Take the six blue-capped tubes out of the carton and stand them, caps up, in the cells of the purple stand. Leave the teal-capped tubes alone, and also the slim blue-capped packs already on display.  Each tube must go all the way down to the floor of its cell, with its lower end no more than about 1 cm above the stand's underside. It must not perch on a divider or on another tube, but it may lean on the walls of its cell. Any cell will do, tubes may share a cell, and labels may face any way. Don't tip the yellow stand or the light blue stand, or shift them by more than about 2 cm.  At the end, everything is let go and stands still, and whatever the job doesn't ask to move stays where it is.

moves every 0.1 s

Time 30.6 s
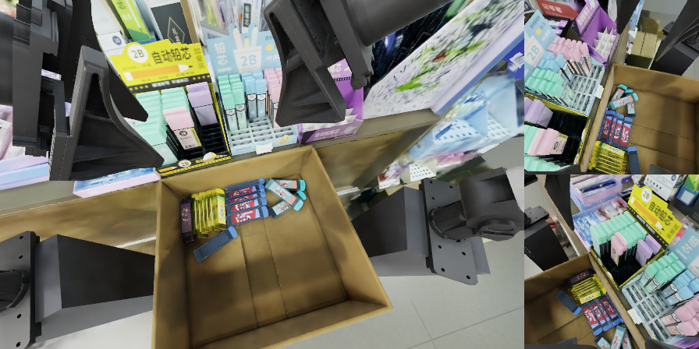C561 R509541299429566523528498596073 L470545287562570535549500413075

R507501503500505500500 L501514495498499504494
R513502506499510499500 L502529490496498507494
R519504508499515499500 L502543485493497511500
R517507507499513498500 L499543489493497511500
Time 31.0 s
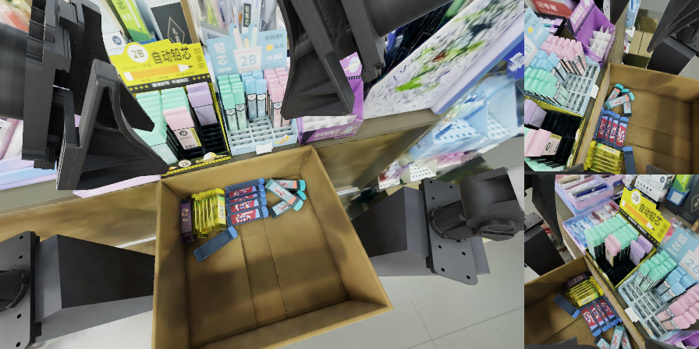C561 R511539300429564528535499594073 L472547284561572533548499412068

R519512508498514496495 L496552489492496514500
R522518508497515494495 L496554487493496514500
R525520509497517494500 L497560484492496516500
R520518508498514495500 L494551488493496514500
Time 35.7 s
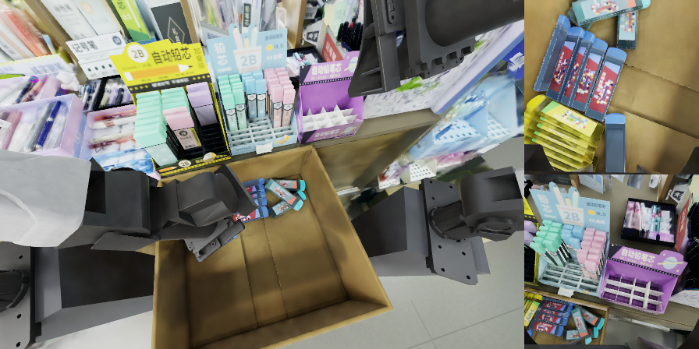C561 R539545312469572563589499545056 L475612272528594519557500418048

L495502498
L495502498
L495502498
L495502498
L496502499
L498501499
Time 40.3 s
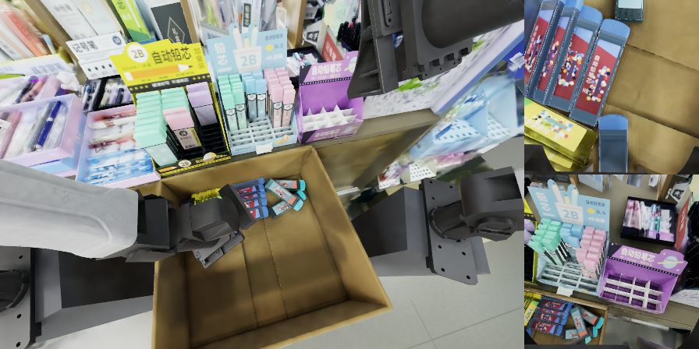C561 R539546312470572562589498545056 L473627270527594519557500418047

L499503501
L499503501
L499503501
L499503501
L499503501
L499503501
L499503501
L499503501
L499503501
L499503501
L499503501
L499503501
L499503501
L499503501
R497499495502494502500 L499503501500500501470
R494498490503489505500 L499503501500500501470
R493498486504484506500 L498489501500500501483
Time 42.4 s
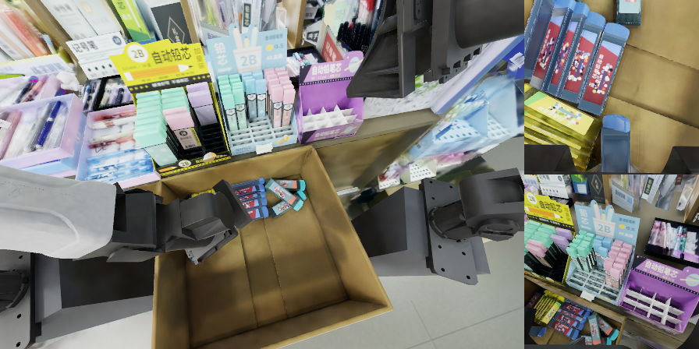C561 R535542307448561560578506562056 L473619270530593520555500417027

R494512479503478501500 L522443512506512477490
R495513482502483499500 L514459509504510484490
R494515482502482499500 L512462506503512485490
R492516482503481501500 L514460507504514482490
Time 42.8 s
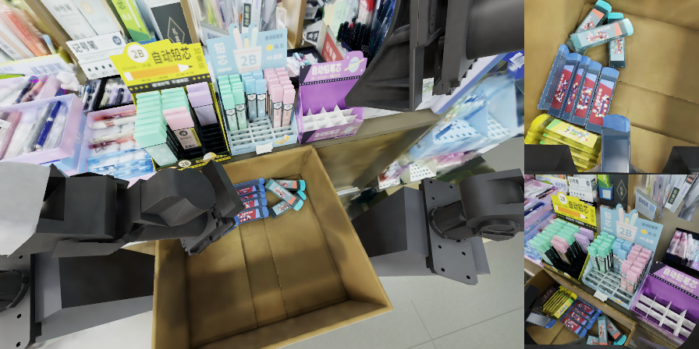C561 R533541304439557554569506572056 L477609274545586522550496413027

R490517481504479502500 L518453509505515478490
R490517479504477502500 L521450510506517477490
R489519479504477501500 L520453508507517477490
R488521480504476501500 L517457507507518478490
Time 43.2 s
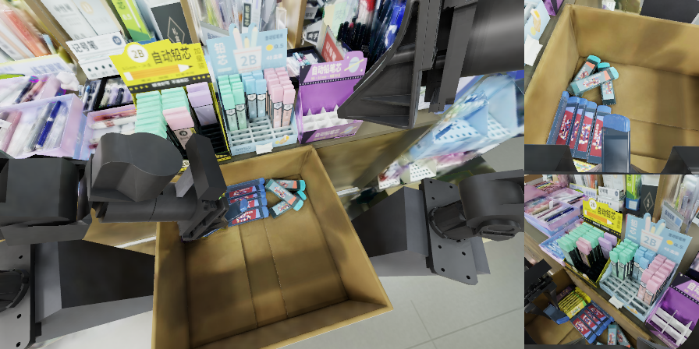C561 R528543300424549544554507584056 L484595279569570521537492407027

R487522481504476501500 L516460506507518479490
R487524481504476501500 L516460507507518479490
R488524482505477502500 L517460506507518478490
R488524482505477502500 L517460505507519478490
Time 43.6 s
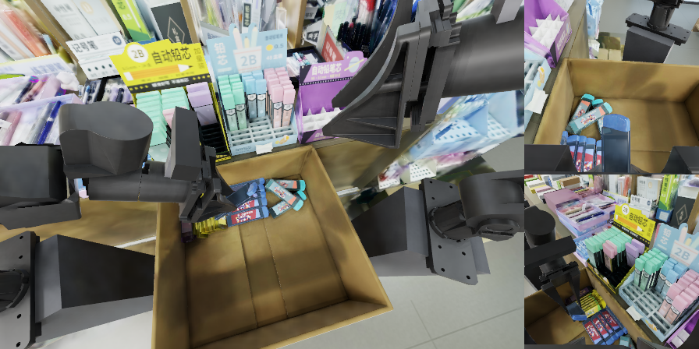C561 R523546296414542530535506593056 L490585284585551516523492403027

R488525482505477502500 L516461504507519478490
R487526482505478502500 L515463502507519479490
R485529482504479501500 L512472500506517483490
R486531482503481499500 L508482497504515488490
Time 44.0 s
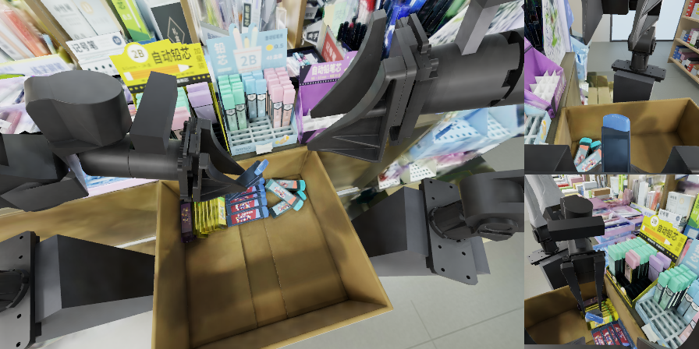C561 R517548293407534517519503598056 L495574288595530509511496401027

R491529485502485498500 L505489495502512492490
R494526487501489497500 L503489495502510494490
R494523489501492498500 L503490496502508495490
R494523490501494498500 L503489498503506495490
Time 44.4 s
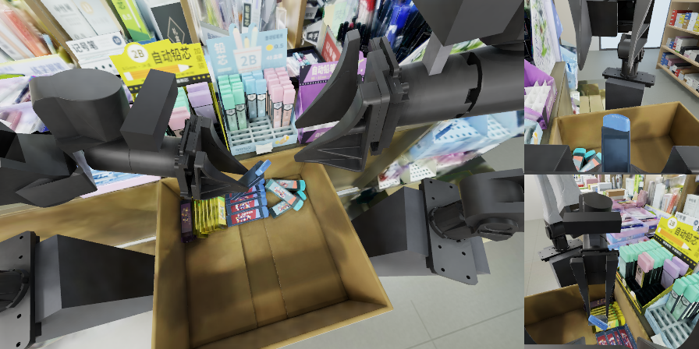C561 R513551291406532509510501600056 L496572287597524502502496400027

R496525490500494497500 L503489500503505495490
R499523490500495496500 L502490500503504496490
R499521490500495497500 L501492501502504497490
R498520490501495497500 L502491501502504497490
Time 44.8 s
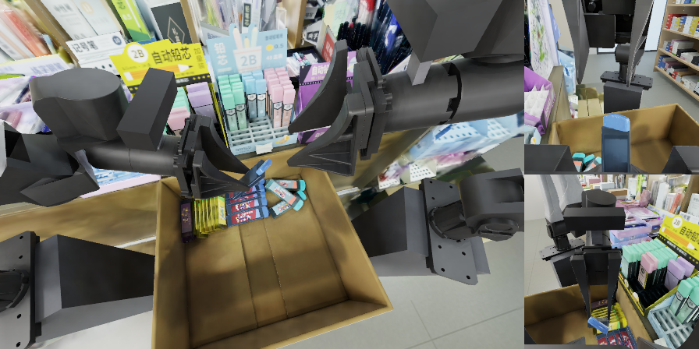C561 R511553291405531507508501600056 L497572287598522499500497400027

R499521490500495497500 L502491501502504497490
R500522491500495496500 L502490501503503497490
R501520491500496497500 L503489501503503497490
R502518491500496497500 L503489502503502497490
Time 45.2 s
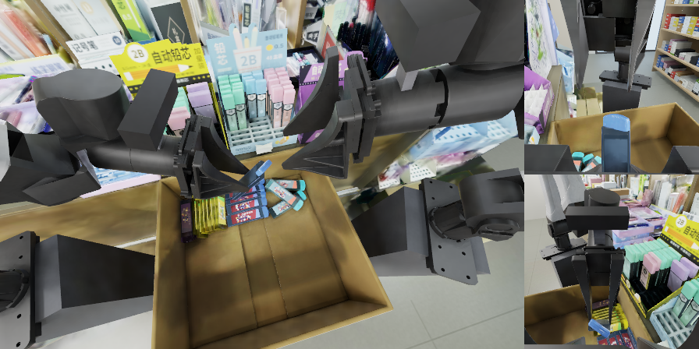C561 R509555290405532506507501600056 L497572287598522499499496400027

R503517491500496497500 L503489502503502497490
R504517492500496497500 L503489502503502497490
R504517492500496497500 L503489502503502497490
R504517492500496497500 L502489502503502497490
R504517492500496497500 L502489502503502497490
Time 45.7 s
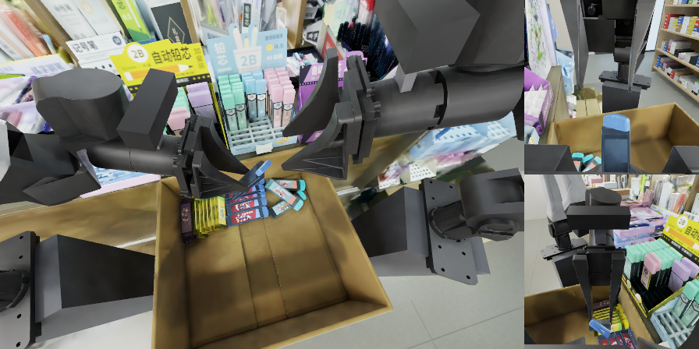C561 R509555290405532506507501600056 L497572287598522498499497400027

R504517492500496497500 L503490502503502497490
R503514493500497497500 L503490502502502497490
R502507496 L502491502502501498490
R501502498 L502491502502501498490
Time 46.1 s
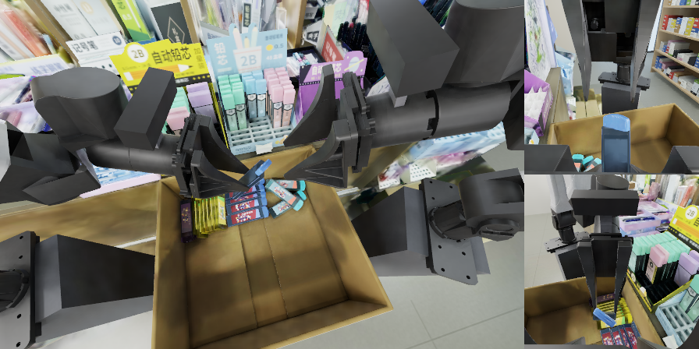C561 R510559289406534503504501600056 L497571287598521498498497400027

L503491502502501498490
L503491502502501498490
L502491502502501498490
L503491502502501498490
L503491502502501498490
L502491502502501498490
L503491502502501498490
L503491502502501498490
L502491502502501498490
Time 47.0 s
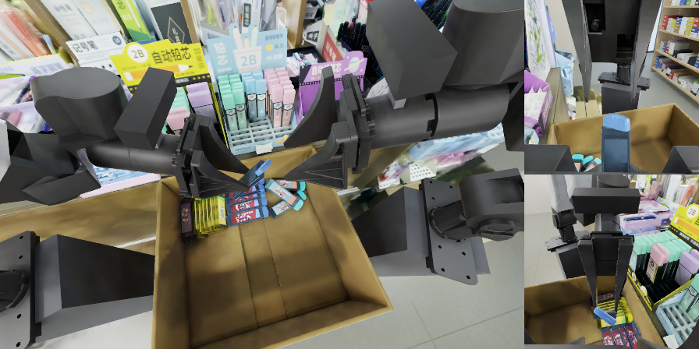C561 R510559288406534503504501600056 L497571287598521498498497400027

R497502499500500501460 L501495501501500499490
R494504498500500501460 L500498500500500500490
R492507498499500500466 L500498500
R492511499499501499487 L500497500
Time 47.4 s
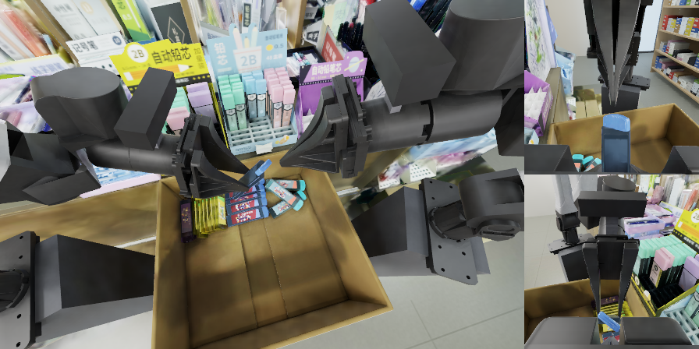C561 R508559287405532501501500600001 L497571287598521498498497400027

R493511500498501499507 L500497500
R494511500 L500498500
R495509501498502499500 L500497500
R494509501498502499500 L500498500
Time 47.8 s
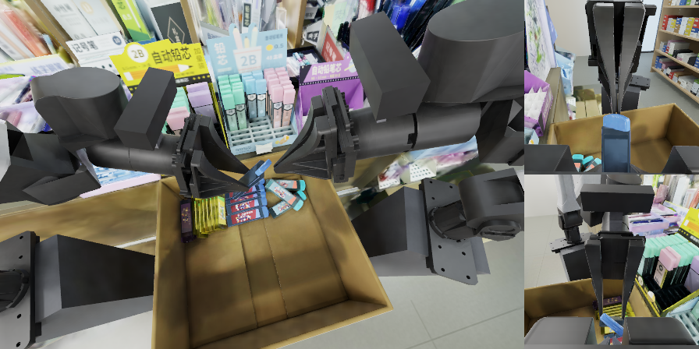C561 R506562286405532500500500600002 L497571287598521498498497400027

R494509501498503499500 L500497500
R494508501498503499500 L500497500
R497507502498503499500 L500497500
R498505504498503499500 L500497500
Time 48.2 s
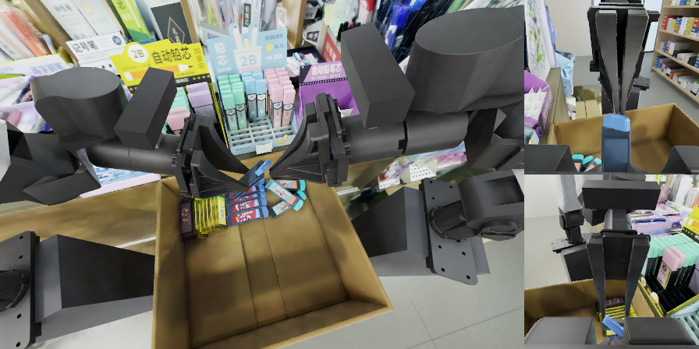C561 R505563285405532499499501600003 L497571287598521498498497400027

R499504504498503499500 L500497500
R499503504498503499500 L500497500
R499503504499503499500 L500496500
R499503504499503499500 L500496500
R499503504499503499500 L500496500
R499503504499503499500 L500496500
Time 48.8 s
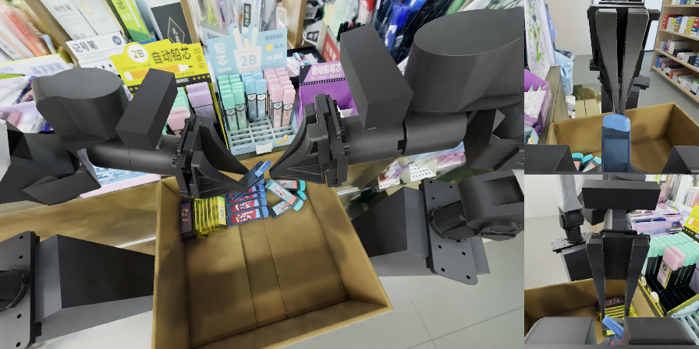C561 R505563285405532499499501600003 L497572287598521497498497400027

R499503504499503499500 L500496500
R499502504499503499500 L500496500
R500500503 L500496500
L500496500
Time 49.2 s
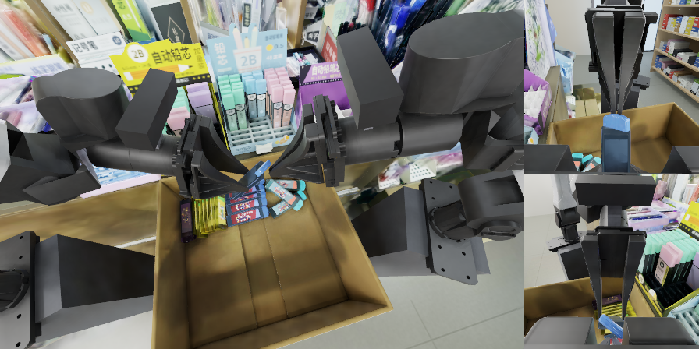C561 R505564286406533501502501600003 L497572287598521497498497400027

L500496501
L500496501
L500496500
L501496500
R498498500 L501496501
R497497500 L500496501
R496496500 L501496500
R495495500 L501496500
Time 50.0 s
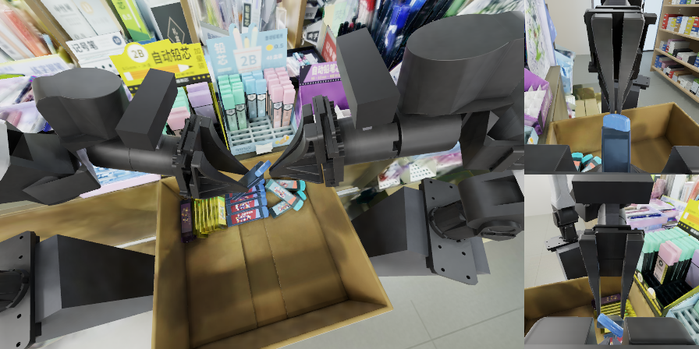C561 R505565286406534502503502600003 L497572287598522497498497400027

R494494500500500501506 L500496501
R493492500500499502506 L500496501
R492490500500499502506 L501496500
R492488500 L501496500
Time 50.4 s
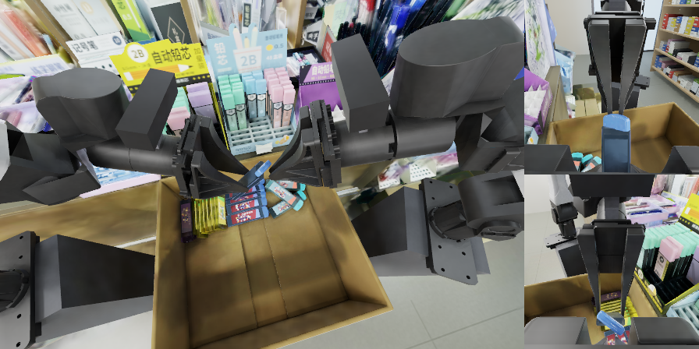C561 R505566286406535502503502600009 L497572287598522497498497400027

R492487500501499503508 L500496500
R492485500501499503505 L500496501
R492485500501499503508 L501496500
R492485500501499504505 L501496500
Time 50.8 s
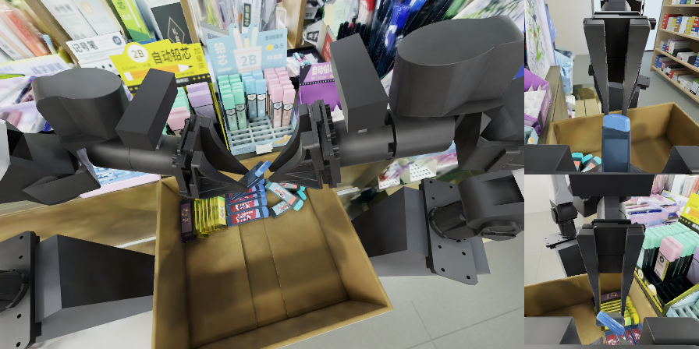C561 R505566286406535502503503600016 L497572287598522497498497400027

R492486500501499504500 L500496501
R493487500501499503500 L500496500
R493487500501499503500 L501496500
R492487500501499503500 L501496501
R492487500501499503500 L500496500
R492486500501499503500 L501496500
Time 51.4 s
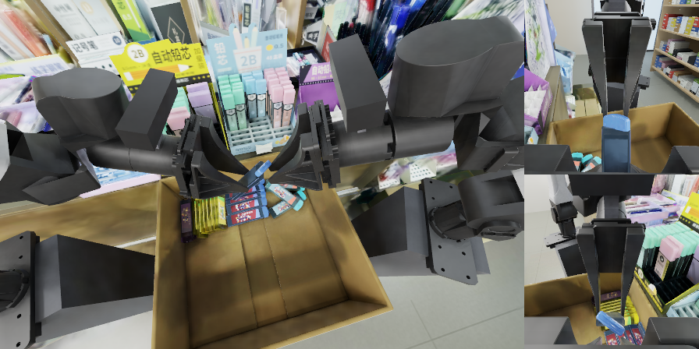C561 R505566286407536502503503600020 L497572287598522497498497400027

R493486500501499504500 L501496501
R493486500501499504500 L500496500
R493486500501499504500 L501496500
R493486500501499504500 L501496501
R493486500501499504500 L500496501
R493486500501499504500 L501496501
R493486500501499504500 L501496500
R493487500501499503500 L501496500
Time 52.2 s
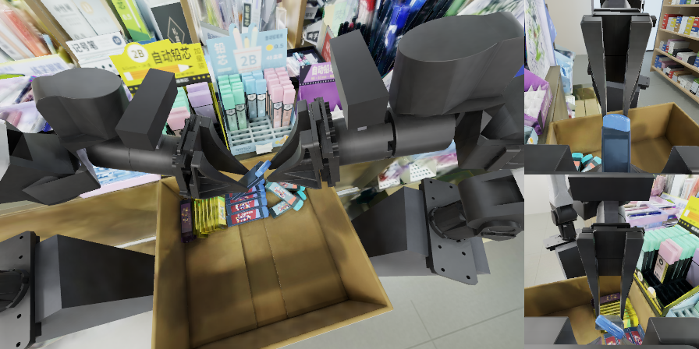C561 R504565287406534502503502600020 L497572287598521497498497400027

R495490500 L500496501
R496493499 L501497501
R497495499 L501498502
R498495499 L500499502
R498495499 L500499502
R498496499 L500499502
R498496499 L500499502
R498496499
R498496499 L500499502
R498496499
R498496499 L501499501
